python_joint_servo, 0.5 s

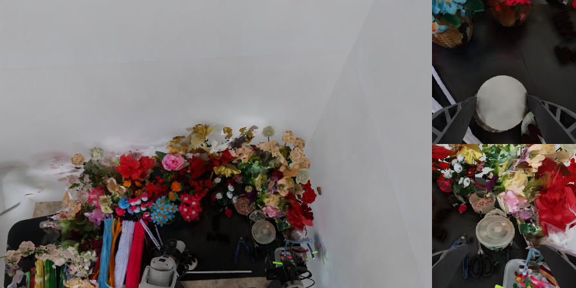R joints -138 -77 88 -109 6 4 -1, 255 -213 173, 81 9 -58, 14 -99 3, 82. L joints 108 -78 -80 -86 -4 33 -6, 320 182 59, 50 -15 -85, -26 -96 2, 58. Camera 28 1 1495, 47 0 -88, -5 -100 -2
right.servo_j([-2.409, -1.336, 1.531, -1.901, 0.103, 0.066, -0.025])
right.gripper.move(0.082)
left.servo_j([1.889, -1.356, -1.405, -1.497, -0.062, 0.573, -0.099])
left.gripper.move(0.058)

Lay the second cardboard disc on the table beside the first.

left.servo_j([1.882, -1.389, -1.193, -1.480, 0.055, 0.552, -0.099])
left.gripper.move(0.047)
